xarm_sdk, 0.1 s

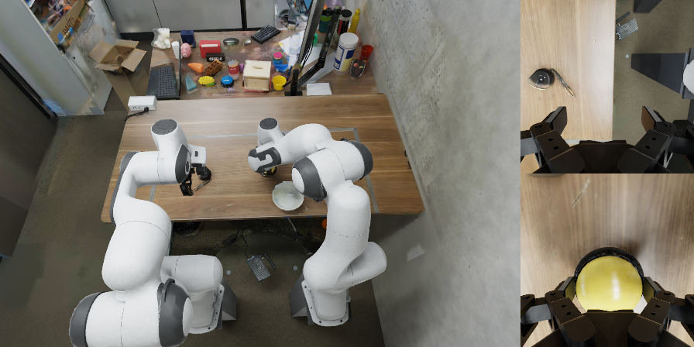R 534 -51 51, 1 -1 -100, -100 1 -1, 75. L 334 249 297, -1 -1 -100, -100 0 1, 85. Camera -178 4 1250, 49 -1 -87, -5 -100 -1
right.set_servo_cartesian([533.6, -51.2, 50.6, -179.5, -0.3, -90.5])
right.set_gripper_position(753)
left.set_servo_cartesian([333.7, 248.7, 296.7, 179.3, -0.4, -89.8])
left.set_gripper_position(849)

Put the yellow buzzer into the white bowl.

right.set_servo_cartesian([512.7, -60.3, 86.9, -179.9, -0.1, -90.5])
right.set_gripper_position(353)
